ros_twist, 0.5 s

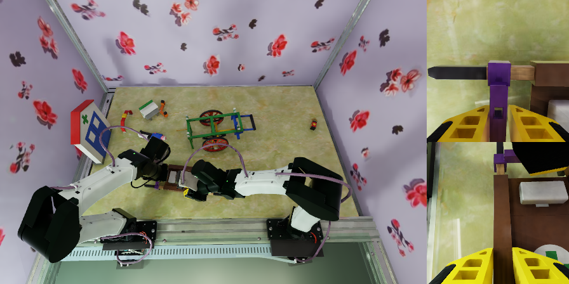R 141 93 64, 10 70 -70, 99 -14 0, 17. L 209 205 55, 24 -4 -97, -14 -99 1, 15. Camera -106 -5 847, 50 -1 -86, -1 -100 0

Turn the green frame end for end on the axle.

right_twist: {linear: {x: -0.001, y: -0.001, z: -0.001}, angular: {x: 0.01, y: 0.01, z: 0.00}}
right_gripper: {position: 0.000}
left_twist: {linear: {x: -0.001, y: -0.011, z: 0.000}, angular: {x: 0.00, y: 0.01, z: 0.00}}
left_gripper: {position: 0.015}
